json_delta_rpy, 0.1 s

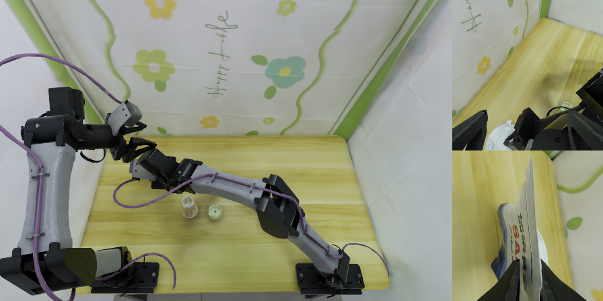R 307 239 143, 56 47 -69, 81 -12 57, 13. L 279 220 362, 42 -74 -52, -86 -50 2, 66. Camera -128 24 908, 56 -2 -83, 0 -100 2

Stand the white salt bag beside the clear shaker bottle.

{"right": {"position": {"x": -18.0, "y": 3.1, "z": -3.0}, "rotation": {"roll": -1.3, "pitch": 1.2, "yaw": 0.1}, "grip": 0.00}}
